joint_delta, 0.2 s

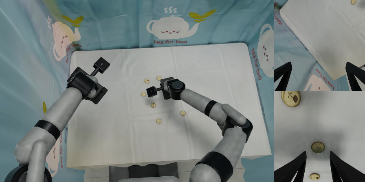R joints -51 36 -70 -89 -16 34 -63, 463 -136 28, 0 0 -100, 98 19 0, 39. L joints -128 44 -110 -95 97 55 -15, 399 196 351, 29 2 -96, -63 -75 -20, 89. Camera 55 21 1258, 33 0 -94, -5 -100 -2

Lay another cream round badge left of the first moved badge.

R504500500504499490503501
